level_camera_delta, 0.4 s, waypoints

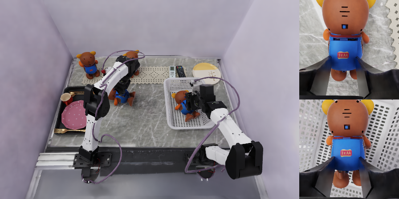R 250 834 464, -24 73 64, 95 4 32, 45. L -159 836 555, -47 88 11, 32 5 95, 45. Camera 948, 1 86 51, 100 -2 0

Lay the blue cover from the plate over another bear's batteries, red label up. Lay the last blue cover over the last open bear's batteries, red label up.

R501500502499500501496 L501501500501501500496
